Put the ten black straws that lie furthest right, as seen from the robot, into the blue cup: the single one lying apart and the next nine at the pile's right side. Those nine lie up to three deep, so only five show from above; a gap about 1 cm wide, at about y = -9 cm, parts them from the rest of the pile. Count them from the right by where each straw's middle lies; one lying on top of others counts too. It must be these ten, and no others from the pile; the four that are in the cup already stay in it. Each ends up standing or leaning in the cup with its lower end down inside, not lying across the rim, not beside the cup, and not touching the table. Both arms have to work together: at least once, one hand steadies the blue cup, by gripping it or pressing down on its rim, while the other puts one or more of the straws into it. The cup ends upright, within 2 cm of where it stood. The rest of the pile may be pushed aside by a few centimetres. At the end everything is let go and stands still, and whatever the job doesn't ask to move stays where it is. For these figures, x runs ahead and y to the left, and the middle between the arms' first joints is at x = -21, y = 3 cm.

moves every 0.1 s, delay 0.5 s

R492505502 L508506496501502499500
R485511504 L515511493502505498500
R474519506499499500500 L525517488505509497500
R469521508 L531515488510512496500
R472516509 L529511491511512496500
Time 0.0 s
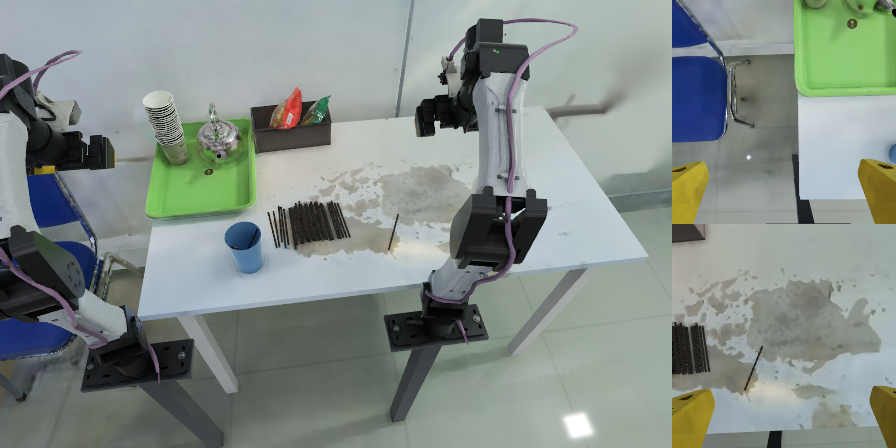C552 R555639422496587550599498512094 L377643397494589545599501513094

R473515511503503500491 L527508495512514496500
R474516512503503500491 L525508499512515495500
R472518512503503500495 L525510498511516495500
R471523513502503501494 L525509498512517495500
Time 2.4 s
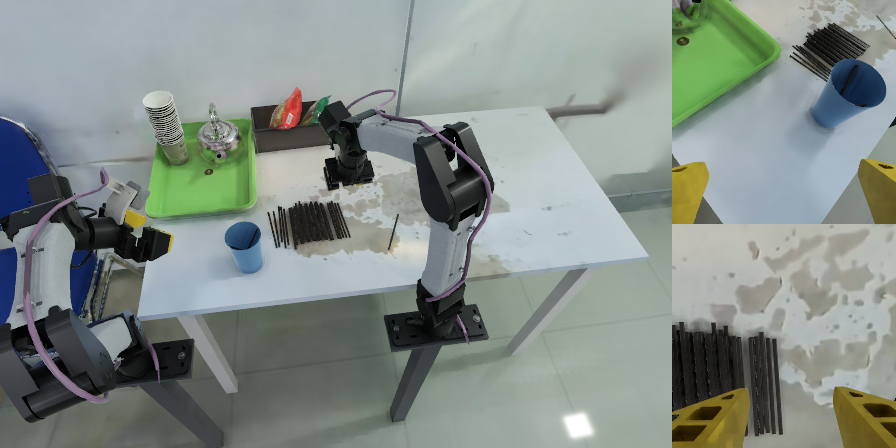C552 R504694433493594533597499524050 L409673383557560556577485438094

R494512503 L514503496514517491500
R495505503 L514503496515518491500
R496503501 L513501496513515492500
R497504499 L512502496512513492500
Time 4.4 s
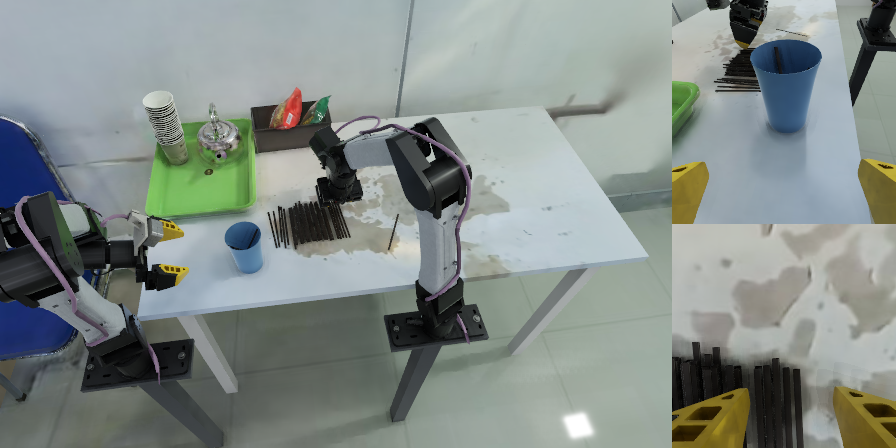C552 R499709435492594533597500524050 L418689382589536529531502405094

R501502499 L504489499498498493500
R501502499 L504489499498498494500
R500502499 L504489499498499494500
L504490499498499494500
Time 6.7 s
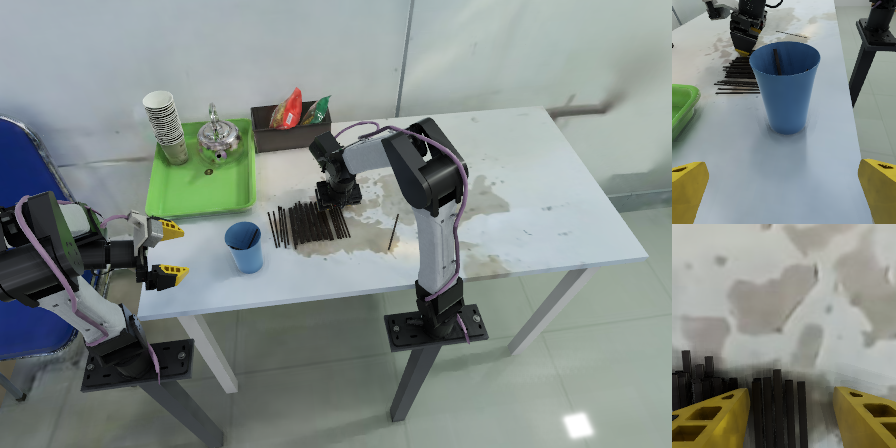C552 R499713435491593534597500524050 L418689382589535529530503405094

R503506496 L504490499498499494500
R503506496 L503490499498498494500
R503506496 L504490499498499494500
R503506496 L504490499498499494500
R500504497499500499495 L504490499498499494500
R496502499500500500495 L504490499498499494500
R494502498500500500486 L504490499498498494500
R493502497499500500489 L503491499498499494500
R493502496499500500486 L502493500499499496500
R494501495498500500491 L501494500499499497500
R495501496498500500492 L501495500
R497501496 L501495500
R498501497498499500494 L501495500
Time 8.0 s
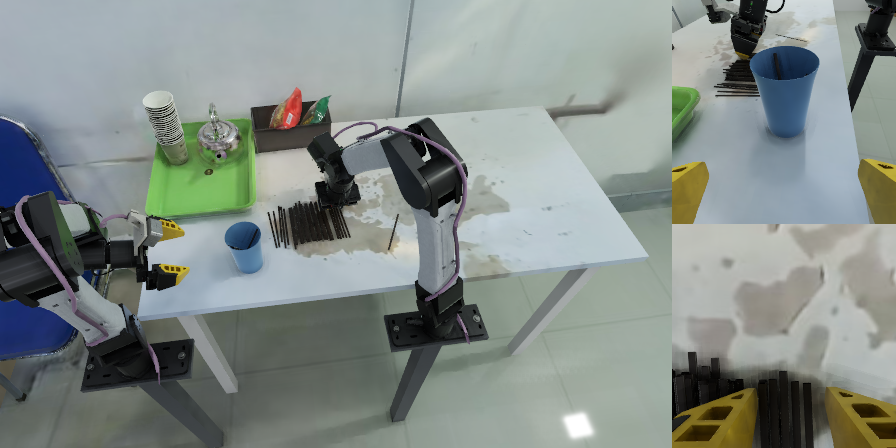C552 R497713435491593536597500524035 L419688382590533530531501405094

R498501497 L501495500
R499501497 L501495500
R499501497 L500496500
R499501497 L500497500
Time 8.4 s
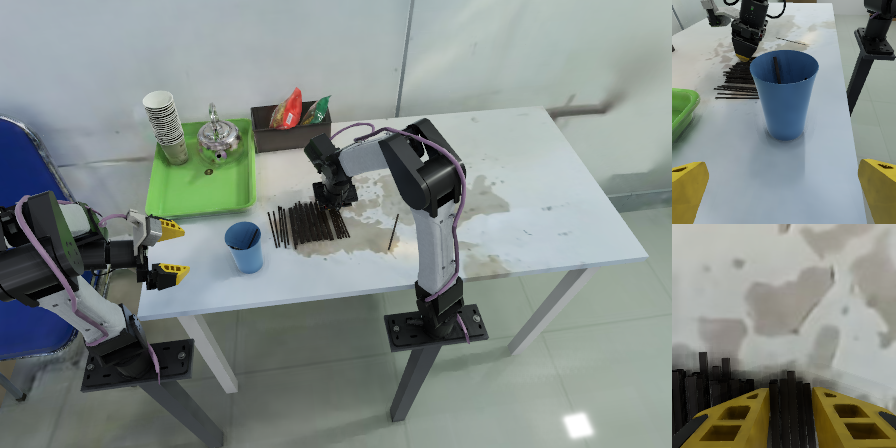C552 R496713435491593536597500524024 L419688382590532530531501405094

R499501497 L500497501
R499501497497499500480 L500498501
R499501497497499499480 L499498501
R500501497498500499483
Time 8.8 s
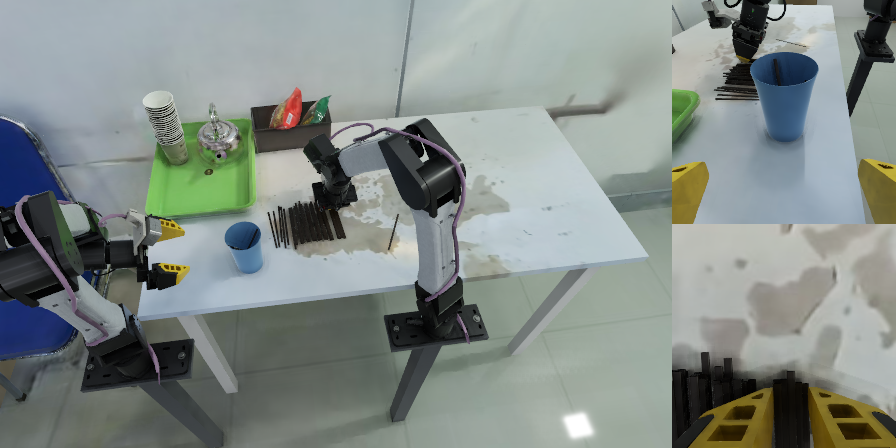C552 R496713435491593537597500524020 L419687382590531530531500405094

R500501497498500499483
R500501497498500499484
R500501497
R500501497
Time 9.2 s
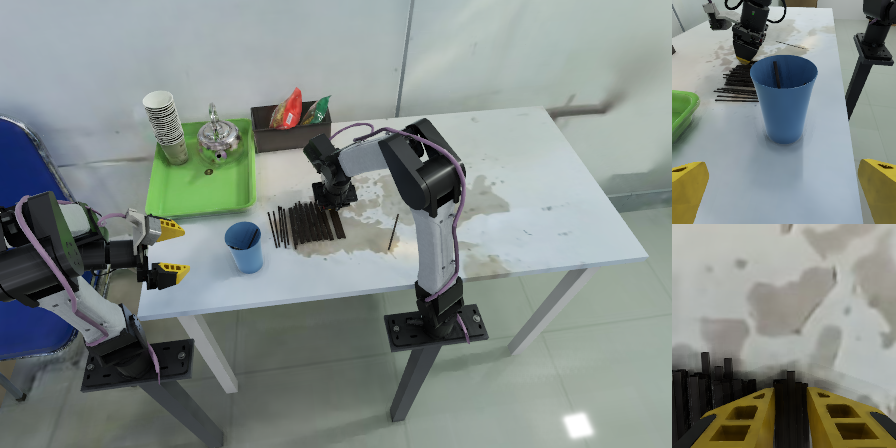C552 R496713435491593536597500524018 L419687382590531530532499405094

R500501497
R500501497498499500487
R500501497498499500487
R500501497498499500487
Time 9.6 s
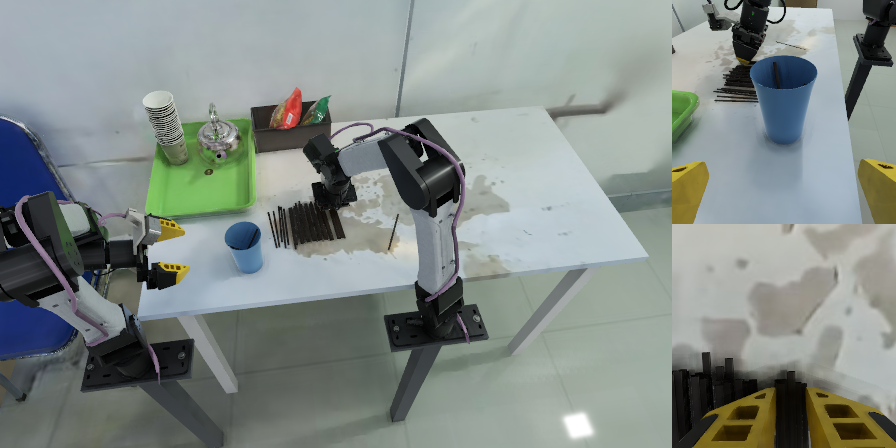C552 R496713435491593536597500524017 L419687382590531530532499405094

R500501497
R500501497
R499501498
R499500498
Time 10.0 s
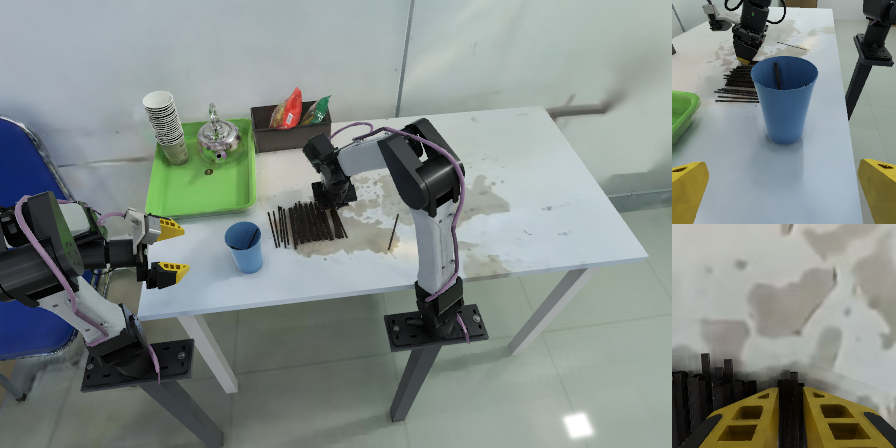C552 R496712435491593536597500524014 L419687382590531530532499405094

R499500498
R499500498
R499500498
R499500498
R499500498
R501487496499500500490
R504474495498500499490
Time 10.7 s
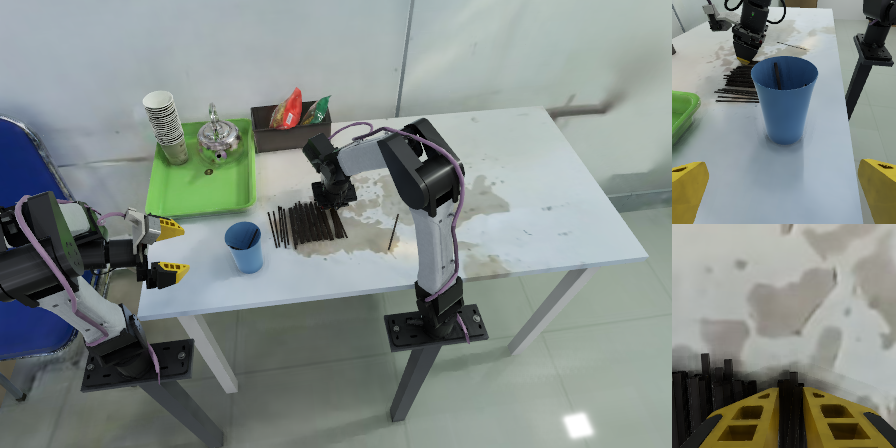C552 R496712435492593536597500524014 L419687382590531530531499405094

R504463493
R503454495501501499490
R495440498505501500490
R487430501507500502490
R477426500509497504490
R472426498510495504490
R465439494509492504490
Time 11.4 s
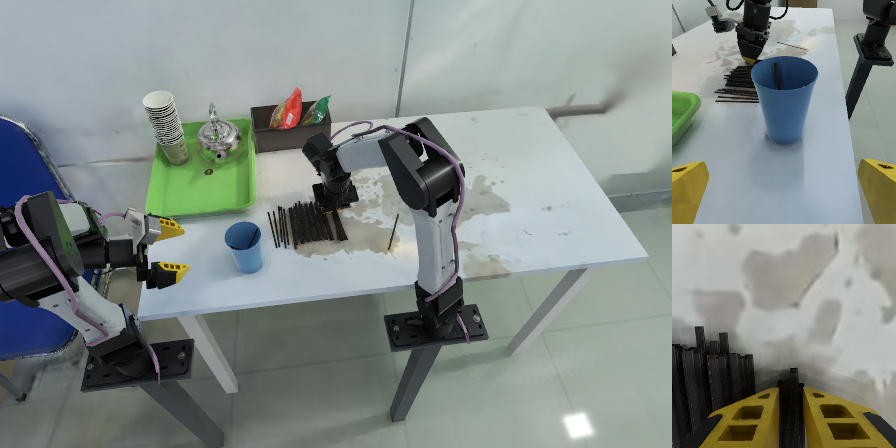C552 R498711430495596526597498525013 L419687382590531530531499405094

R459449492508490504490
R455456489508488505490
R452460488507487506490
R449464488507487507490
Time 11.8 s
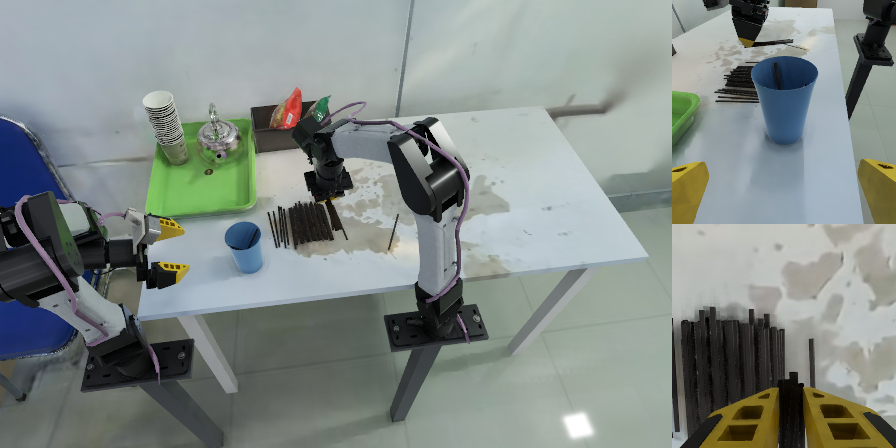C552 R491695428493596527595499530013 L419687382590531530531499405094

R447465488508487508490
R445468488508487508490
R445470488509487508490
R445474490510489508490
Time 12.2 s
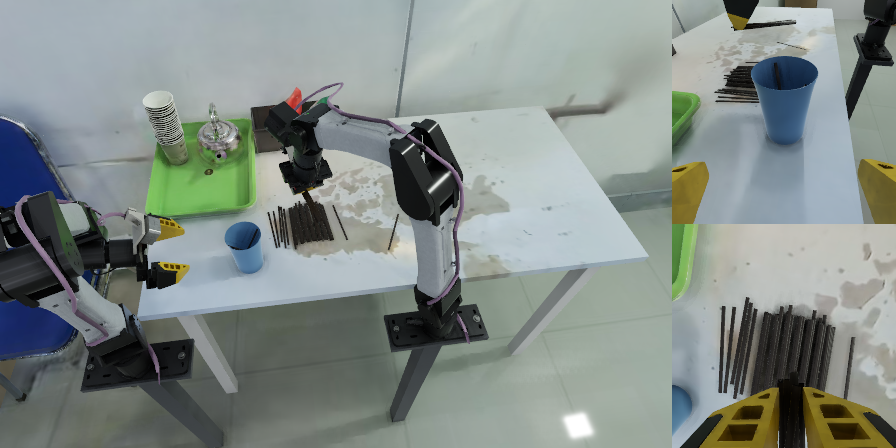C552 R476683421485595528590501543013 L419687382590531530531499405094

R447476491511491507490
R452479493510494507490
R456480496510497508490
R466481500510500507490
